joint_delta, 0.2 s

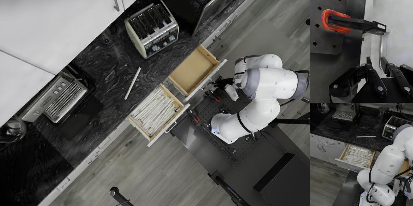R joints -25 17 -29 -161 83 135 -56, 225 -178 -107, 46 37 -81, 85 7 52, 27. Camera 342 318 1239, 7 -6 -100, -70 -72 0

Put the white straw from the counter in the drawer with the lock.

R554307480449227596764501
